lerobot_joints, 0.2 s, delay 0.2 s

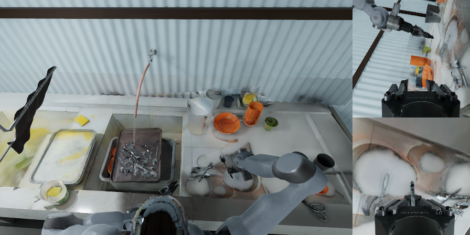R joints -108 -50 29 107 -52 24 -1, 431 -377 136, 20 6 -98, -25 97 1, 8. L joints 43 -29 60 -123 39 23 -31, 339 -28 205, 64 -77 -1, -13 -10 -99, 41. Camera -76 -44 1296, 65 1 -76, -1 -100 -2
{"right_j1.pos": -107.8, "right_j2.pos": -49.8, "right_j3.pos": 29.4, "right_j4.pos": 107.5, "right_j5.pos": -52.3, "right_j6.pos": 24.0, "right_j7.pos": -1.4, "right_grip.pos": 8, "left_j1.pos": 42.6, "left_j2.pos": -28.9, "left_j3.pos": 60.1, "left_j4.pos": -123.4, "left_j5.pos": 39.1, "left_j6.pos": 23.4, "left_j7.pos": -30.7, "left_grip.pos": 40}

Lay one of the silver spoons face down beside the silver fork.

{"right_j1.pos": -120.4, "right_j2.pos": -46.5, "right_j3.pos": 29.4, "right_j4.pos": 88.9, "right_j5.pos": -47.6, "right_j6.pos": 27.2, "right_j7.pos": 3.0, "right_grip.pos": 0, "left_j1.pos": 53.8, "left_j2.pos": -16.9, "left_j3.pos": 58.2, "left_j4.pos": -127.6, "left_j5.pos": 35.7, "left_j6.pos": 20.5, "left_j7.pos": -43.4, "left_grip.pos": 41}
